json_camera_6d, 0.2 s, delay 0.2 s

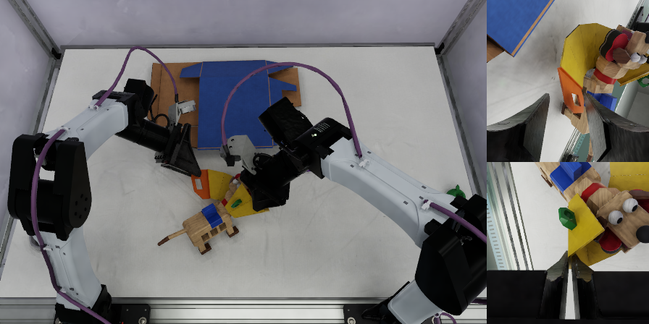R 25 88 765, -63 49 60, 15 -68 72, 2. L -115 18 861, 83 36 44, 47 -2 -88, 40. Camera 869, -1 -42 -91
{"right": {"position": [0.025, 0.088, 0.765], "rotation": [-0.759, -0.547, -0.354, 0.154, -0.679, 0.718], "gripper": 0.002}, "left": {"position": [-0.115, 0.018, 0.861], "rotation": [0.307, -0.933, 0.185, 0.472, -0.019, -0.881], "gripper": 0.040}}

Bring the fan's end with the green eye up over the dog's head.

{"right": {"position": [0.036, 0.099, 0.766], "rotation": [-0.769, -0.579, -0.271, 0.181, -0.603, 0.777], "gripper": 0.000}, "left": {"position": [-0.111, 0.030, 0.854], "rotation": [0.283, -0.921, 0.266, 0.448, -0.118, -0.886], "gripper": 0.040}}
